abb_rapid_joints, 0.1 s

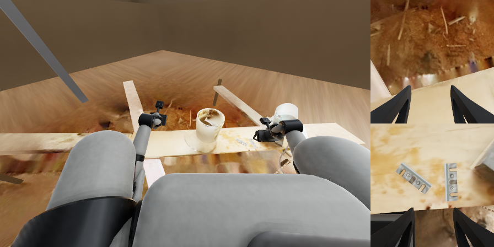R joints 10 40 22 -115 21 77 -23, 469 -422 122, 42 0 -91, -1 -100 -1, 46. L joints 5 20 0 -124 9 63 -7, 584 218 186, 75 -10 -66, -19 -98 -7, 46. Torso joints 680. Base. Camera 63 58 679, 69 0 -72, 0 -100 0
T_ROB_R: MoveAbsJ [9.6,39.9,21.9,-115.0,20.6,76.8,-23.1], vmax, fine, tool0;
T_ROB_R: g_MoveTo 46.1;
T_ROB_L: MoveAbsJ [5.3,19.8,0.3,-124.3,9.3,62.9,-7.3], vmax, fine, tool0;
T_ROB_L: g_MoveTo 46.2;
Set_torso [680.0];
Set_base [0.0,0.0,0.0];

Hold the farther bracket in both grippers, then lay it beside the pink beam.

T_ROB_R: MoveAbsJ [5.9,41.5,17.0,-106.2,19.0,72.8,-25.2], vmax, fine, tool0;
T_ROB_R: g_MoveTo 46.3;
T_ROB_L: g_MoveTo 45.8;
Set_base [-0.3,0.1,0.0];
